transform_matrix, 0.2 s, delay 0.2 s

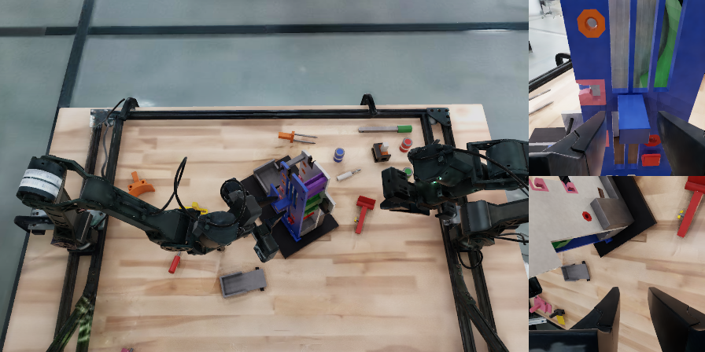R 9 -236 219, 2 58 -82, -3 -82 -58, 19. L 33 -8 158, 49 -83 -27, -86 -51 -1, 34. Camera -310 11 1041, 43 1 -90, 0 -100 -1
right matrix: 0.999 -0.034 0.021 0.009 -0.040 -0.815 0.577 -0.236 -0.003 -0.578 -0.816 0.219; gripper: 0.019
left matrix: 0.130 -0.860 0.494 0.033 -0.236 -0.511 -0.827 -0.008 0.963 -0.009 -0.269 0.158; gripper: 0.034

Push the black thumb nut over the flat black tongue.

right matrix: 0.999 -0.033 0.021 0.010 -0.039 -0.815 0.578 -0.236 -0.002 -0.579 -0.816 0.219; gripper: 0.020
left matrix: 0.115 -0.866 0.487 0.021 -0.270 -0.499 -0.824 0.014 0.956 -0.037 -0.291 0.160
